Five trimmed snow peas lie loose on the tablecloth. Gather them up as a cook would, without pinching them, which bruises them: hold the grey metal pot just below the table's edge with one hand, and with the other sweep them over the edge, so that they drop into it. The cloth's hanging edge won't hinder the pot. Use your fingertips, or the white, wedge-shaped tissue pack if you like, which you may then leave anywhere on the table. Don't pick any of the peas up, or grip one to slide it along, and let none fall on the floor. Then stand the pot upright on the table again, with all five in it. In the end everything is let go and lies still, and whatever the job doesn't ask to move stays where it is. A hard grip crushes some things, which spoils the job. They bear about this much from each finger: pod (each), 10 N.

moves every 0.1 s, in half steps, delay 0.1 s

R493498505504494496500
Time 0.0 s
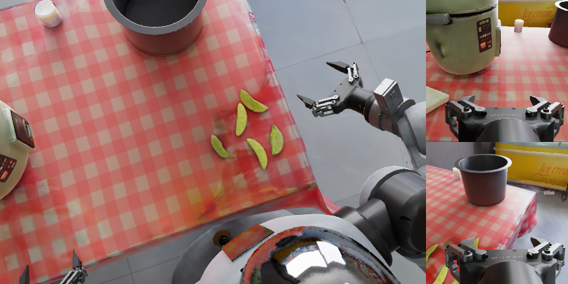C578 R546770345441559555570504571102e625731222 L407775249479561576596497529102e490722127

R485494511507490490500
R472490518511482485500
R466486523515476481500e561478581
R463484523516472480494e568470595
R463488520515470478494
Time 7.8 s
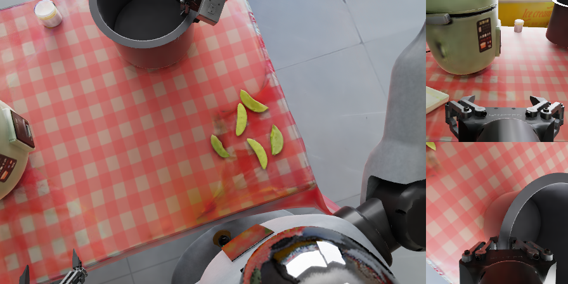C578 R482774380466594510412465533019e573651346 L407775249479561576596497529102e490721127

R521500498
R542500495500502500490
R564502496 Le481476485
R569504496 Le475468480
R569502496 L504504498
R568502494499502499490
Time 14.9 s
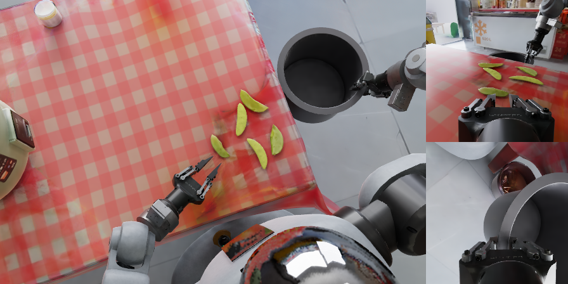C578 R597841359468594514416465541019e645701298 L498808307564537568573500431026e444754166

R500502494
hold
hold
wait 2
R496500499
R491500498
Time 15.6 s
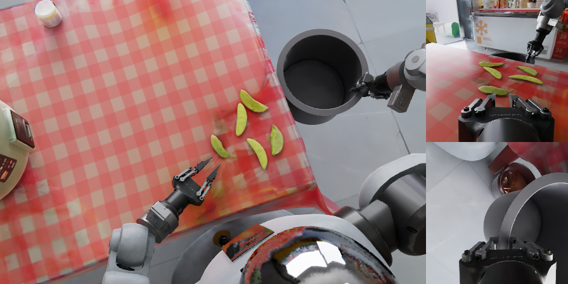C578 R597841358468594513416465542019e645701298 L498808306564537568573500432026e444753165

R487500496
R487498499
R489498498
R487500499
R486500498
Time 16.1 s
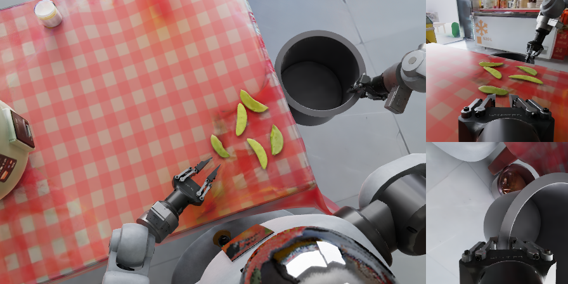C578 R595841357468594513416465542019e645701298 L498808306564537568573500432026e444753165

R490500499
R490498499
R489498498
R484500496
R489500498
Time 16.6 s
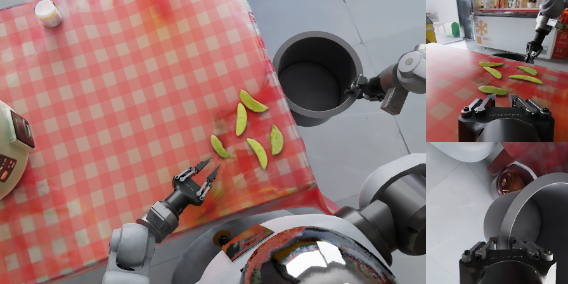C578 R592841356468594513416465542019e645701298 L498808306564537568573500432026e444753165

R490500499
R487498499
R486498498
R487498499
R489500498 L499500501500500500504
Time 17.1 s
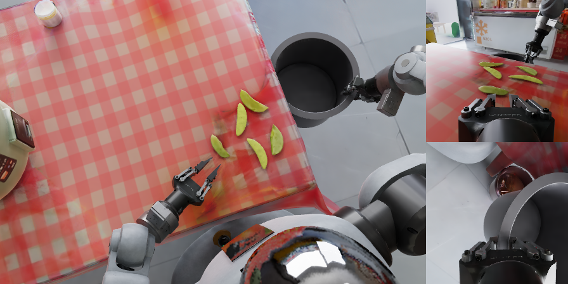C578 R590841355468594513416465542019e645702297 L498808306564537568573500432026e444753165

R489500498 L500502503
R484500496 L500504503
R487500499 L500502503
R487498499 L502500504
R487498499 L500500506
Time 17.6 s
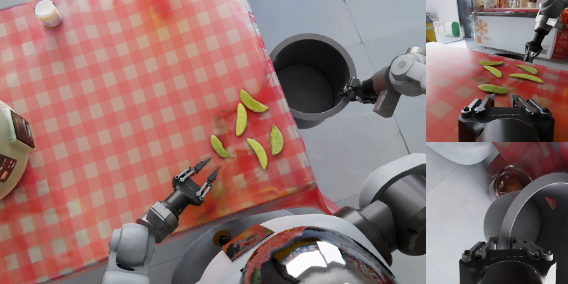C578 R588841354468594513416465542019e645703297 L498809306564537568573499432029e444754165

R486500498 L500502506
R489500498 L502502504
R489500498 L503502503
R489500498 L502502504
R486498498 L500502506
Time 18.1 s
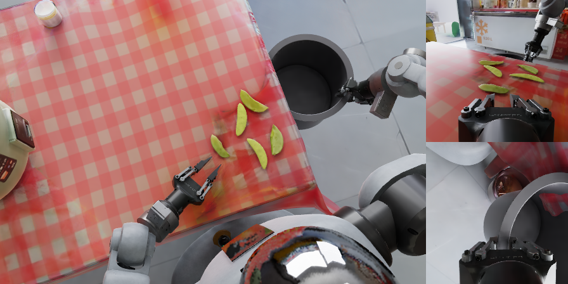C578 R586841354468594513416465542019e645704297 L498810307564537568573499432029e444754166

R487498499 L502500504
R487498499 L503502503
R486500498 L501504501
R486500498 L500504503
R489498498
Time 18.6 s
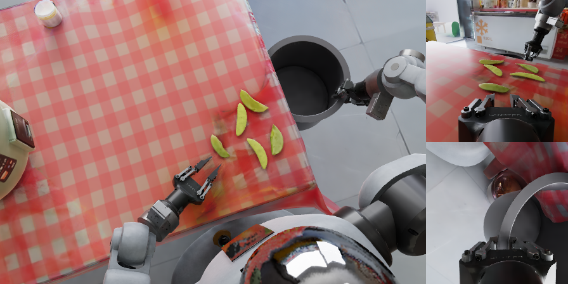C578 R583841353468594513416465542019e644705296 L498810307564537568573499432029e444754166

R490498499 L500500503
R489500498 L501502501
R486500498 L501504501
R487498499
R487498499 L500502503
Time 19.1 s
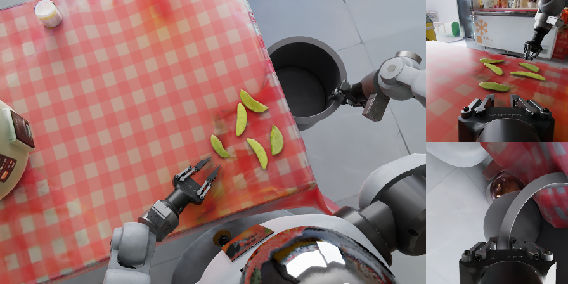C578 R581841352468594513416465542019e644706296 L498811307564537568573499432029e444755166

R487500499 L500502503
R484500496 L501504501
R487498499
R492498500 L501506501
R496498502 L500510500
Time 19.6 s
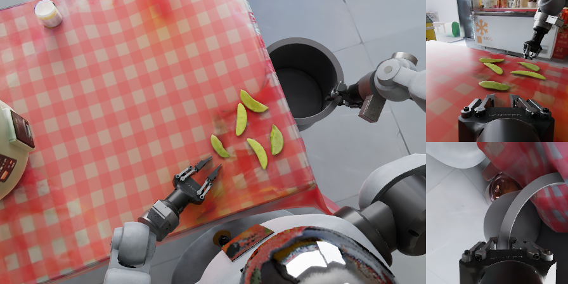C578 R579841351468594513416465542019e644707296 L498812308564536568573500432029e445755167

L500512500
R500500500 L500500500
L500500500500500500500
hold
hold
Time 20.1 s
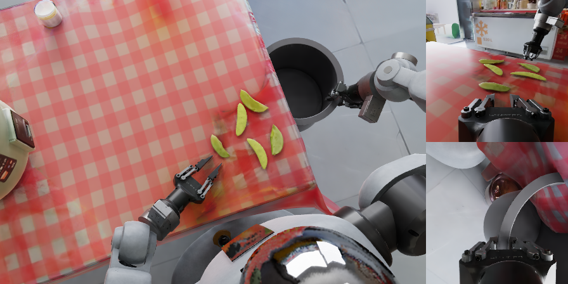C578 R579841351468594513416465542019e644707296 L498812308564536568573500432029e445755167

hold
hold
L508502518
L518502536497504500500
L526502548497506500500
L526502554
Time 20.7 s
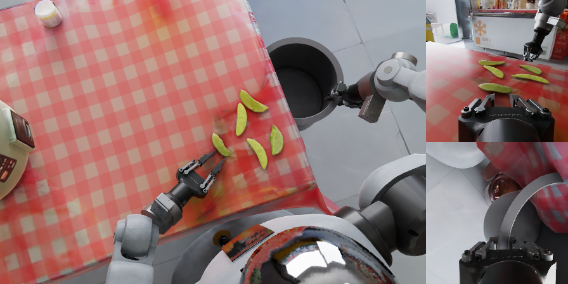C578 R579841351468594513416465542019e644707296 L501812313565536567572499431029e446758172

L532502554499504501500
L533502552499506501500
L530502553500506500500
L530504553500506500500
L532504548
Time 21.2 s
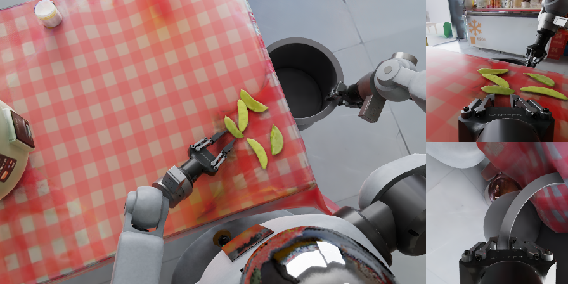C578 R579841351468594513416465542019e644707296 L509812326568537564569499427029e449763186

L526502540500504500500
L523502532
L509502519
L512502514500502500500
L511502515e487498523
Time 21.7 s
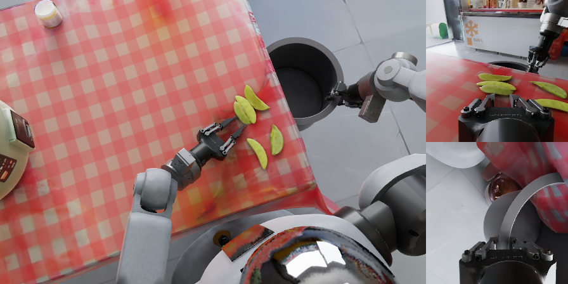C578 R579841351468594513416465542019e644707296 L514812334569536562567499426029e452765195

L512502516499502501500e484498526
L509504511
L506502511500502500500
L507502510
L507502510
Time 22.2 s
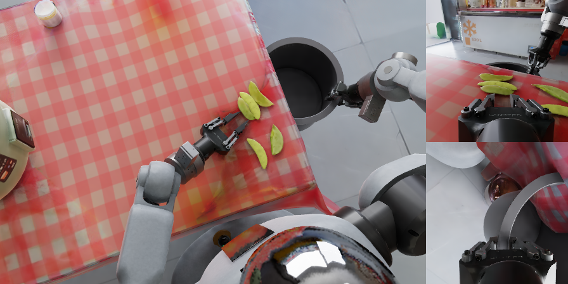C578 R579841351468594513416465542019e644707296 L516812337570537561566499425029e450765200

L507502510e487496518
L506502508e482496516
hold
hold
hold
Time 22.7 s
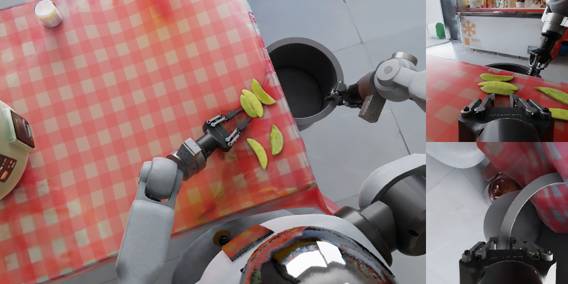C578 R579841351468594513416465542019e644707296 L518812339571536561565499424029e449765203

hold
L512502511500504500500
L524502525
L537502534500504500500
L541502535500506500500
L540502539499506501500e501494558
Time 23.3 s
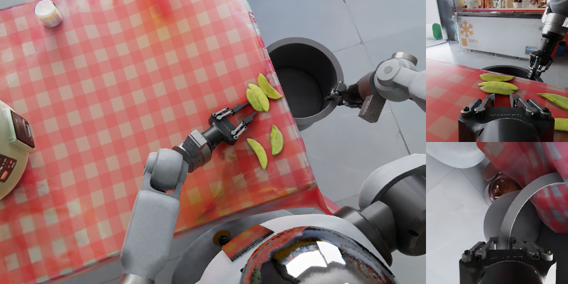C578 R579841351468594513416465542019e644707296 L523812344572536559563499423029e451765209

L538502541499506501500e498492561
L541502538500506500500
L541502538500506500500
L540502537
L538502538500506500500e504484561
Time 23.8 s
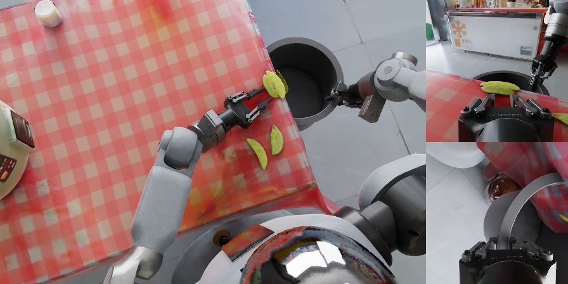C578 R579841351468594513416465542019e644707296 L533812354575537555560499420029e453764223

L540502539500506500500e501480566
L536504541500506503500
L523486519
L508470500
L490468475e460496482
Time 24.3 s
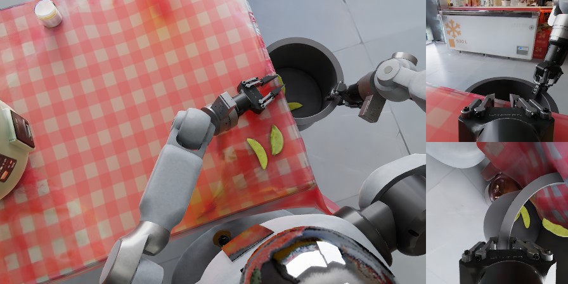C578 R579841351468594513416465542019e644707296 L541811361577538552556499417029e454761234

L484472458503502497500e449496467
R504500487 L478490444
R509500476 L482490446501504499500
R514500456 L488492442501506499500
R516500444 L482492446
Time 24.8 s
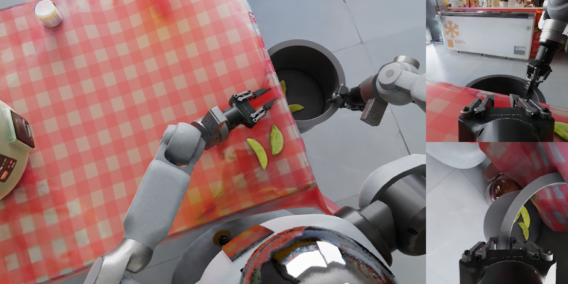C578 R581841349468594514416465542019e645704296 L535808350578537551555499417029e445760225

R519500436 L482494443501504499500
R520502434 L484492444501506499500e464492459
R519500436 L482492446e464490459
R519500438 L482494446501504499500
R517500443 L485494443
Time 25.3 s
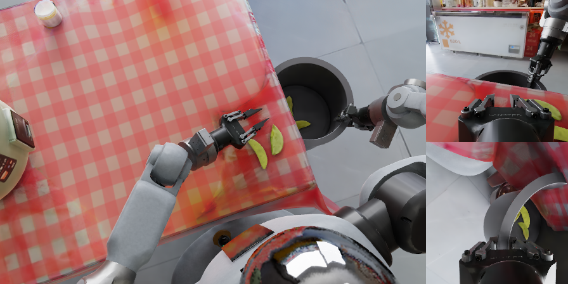C578 R585841335467593514416465542019e646694297 L529808336579537548552500415029e436759214

R516502447 L484494444500504500500
R514502453 L481492444501506499500
R512500457 L481492447
R510500463e507492487 L479496446501504499500
R507500469e508498483 L484494450
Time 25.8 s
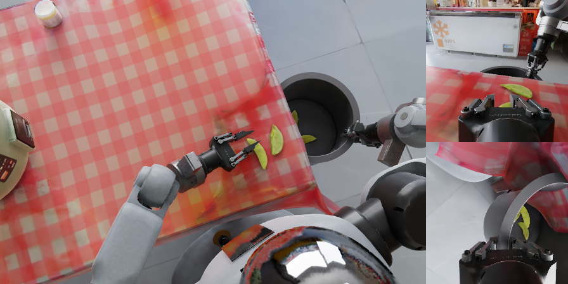C578 R589841324468594514416465541019e647688298 L524809321581537545549499413029e430756202

R505500480 L489492471e496496469
R504500484 L492492476e500498473
R504500487 L491492478501502499500
R504500484 L488496475
R502502486 L492494482
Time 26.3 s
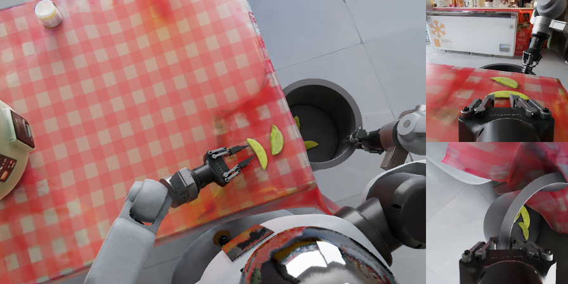C578 R590841320468594514416465541019e648688296 L520809313582537544548499412029e427754195

R501500490 L497494486
R501500487 L497492494
R504500484 L499492501
R504500484 L500494503
R504500484 L500494503
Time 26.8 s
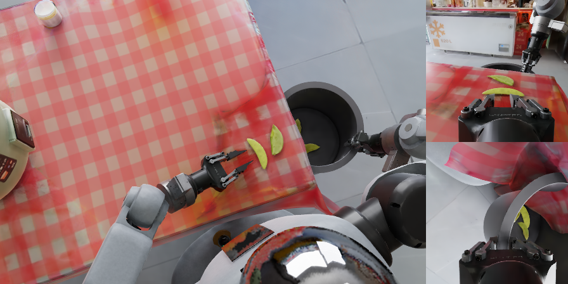C578 R591841318468594514416465541019e648687295 L519809310582537544547499412029e426753192

R502500486 L500494503
R501500487 L500496503
R500500492 L500496503
R500500494
hold
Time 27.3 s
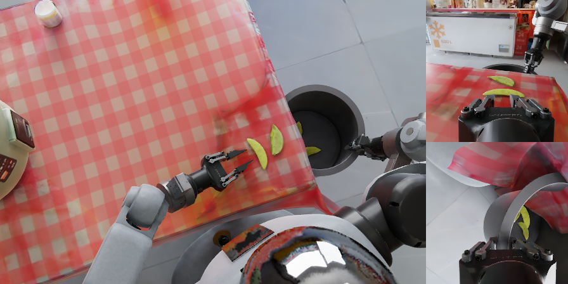C578 R592841316468594513416465541019e648687294 L519808310582536544548499412029e426753193

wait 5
L503518503
L506534505
L520530510499506501500
L537516515499512501500
L549502526501514501500
L552508523499516501500
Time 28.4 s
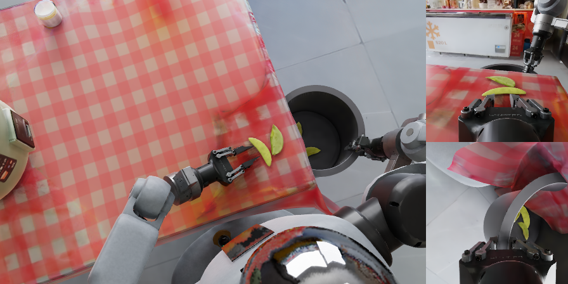C578 R592841316468594514416465542019e649687294 L525811314584536540543500410029e430756199

L555512520497516503500
L555514523497516503500
L555512520499516501500e538514559
L555514520499516501500e539510561
L552512523499514501500
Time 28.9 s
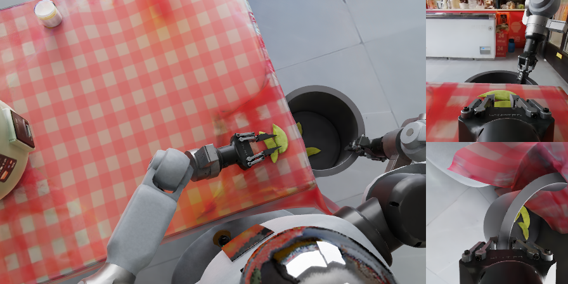C578 R592841316468594513416465542019e649687294 L540810320589536528530500405029e437759215

L552514523497514503500
L553512522497516503500
L553510522500514503500
L525492512500508503500
L498478496
